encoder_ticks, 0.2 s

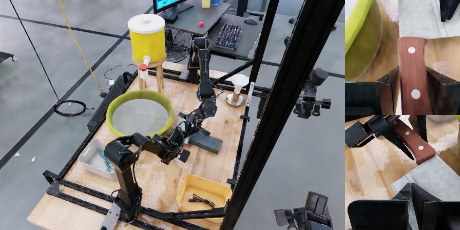R joints 24 124 76 -3 37 38, -102 50 56, 36 70 -62, 89 -46 0, 0. L joints -20 91 32 8 -27 -1, -47 117 45, 24 -67 -70, -94 2 -34, 24. Camera -287 757 971, 23 -65 -72, -95 -33 -1
2322,3454,2915,2016,2473,2483,0,1823,3087,2408,2136,1739,2035,24

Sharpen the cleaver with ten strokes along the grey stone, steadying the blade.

2298,3434,2878,2050,2453,2450,0,1864,3082,2396,2156,1760,2071,0
